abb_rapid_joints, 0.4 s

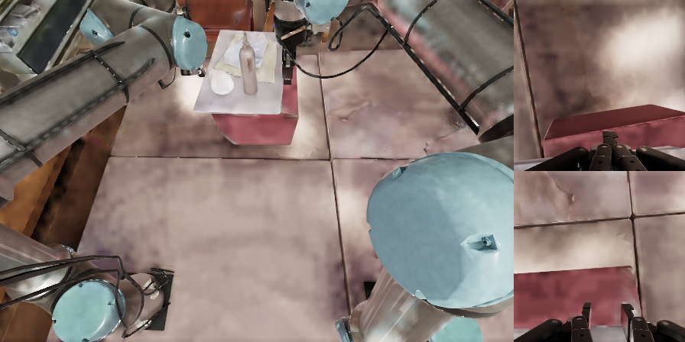R joints 107 -65 65 -90 -93 -67, 604 -58 284, 0 -6 -100, -100 9 -1, 35. L joints 65 -77 87 -114 -93 71, 631 201 269, 19 -16 -97, 97 -9 21, 0. Camera 74 2 754, 43 4 -90, 3 -100 -2
T_ROB_R: MoveAbsJ [106.9,-64.8,65.2,-89.5,-93.2,-67.5], vmax, fine, tool0;
T_ROB_R: g_MoveTo 35.4;
T_ROB_L: MoveAbsJ [64.6,-76.7,87.4,-114.3,-93.3,70.9], vmax, fine, tool0;
T_ROB_L: g_MoveTo 0.0;

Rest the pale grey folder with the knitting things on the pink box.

T_ROB_R: MoveAbsJ [109.1,-62.4,64.7,-91.1,-93.9,-66.0], vmax, fine, tool0;
T_ROB_L: MoveAbsJ [66.8,-76.8,91.1,-118.5,-95.3,72.4], vmax, fine, tool0;
T_ROB_L: g_MoveTo 0.1;
